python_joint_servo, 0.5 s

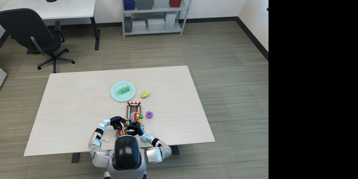R joints -22 -38 49 6 -26 -44 -57, 200 14 176, -37 93 5, 42 12 90, 25, tips -54 66 112, -51 98 120, -62 49 36. L joints -45 29 -34 33 -41 12 -60, 233 35 165, -80 -53 28, 51 -85 -16, 28, tips 2 64 124, 2 101 130, 42 42 54. Camera -154 -32 1215, 56 -3 -83, -7 -100 -1
right.servo_j([-0.384, -0.667, 0.850, 0.112, -0.445, -0.771, -1.003])
right.gripper.move(0.025)
right.move_thumb(-0.054, 0.066, 0.112)
right.move_index(-0.051, 0.098, 0.120)
right.move_middle(-0.062, 0.049, 0.036)
left.servo_j([-0.782, 0.499, -0.594, 0.584, -0.712, 0.218, -1.042])
left.gripper.move(0.028)
left.move_thumb(0.002, 0.064, 0.124)
left.move_index(0.002, 0.101, 0.130)
left.move_middle(0.042, 0.042, 0.054)

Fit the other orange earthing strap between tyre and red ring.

right.servo_j([-0.386, -0.666, 0.847, 0.108, -0.449, -0.766, -1.009])
right.gripper.move(0.011)
left.servo_j([-0.785, 0.497, -0.596, 0.580, -0.713, 0.220, -1.042])
left.gripper.move(0.024)
left.move_thumb(0.002, 0.063, 0.124)
